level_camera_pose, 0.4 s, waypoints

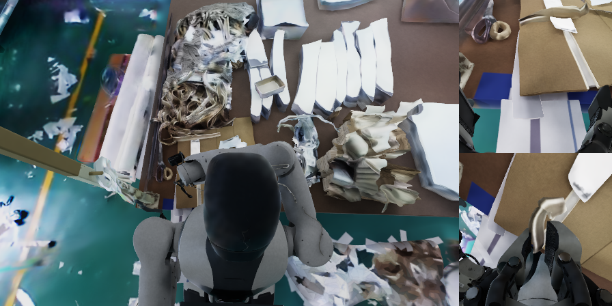R -197 1046 225, -25 97 4, 83 19 52, 15. L -252 1095 86, 3 17 99, 100 -1 -3, 121. Camera 1166, 0 94 33, 100 1 0
R451761306475597504583519552015 L437774271503517599600499497121

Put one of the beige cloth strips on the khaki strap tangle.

R456746331471593521584514553000
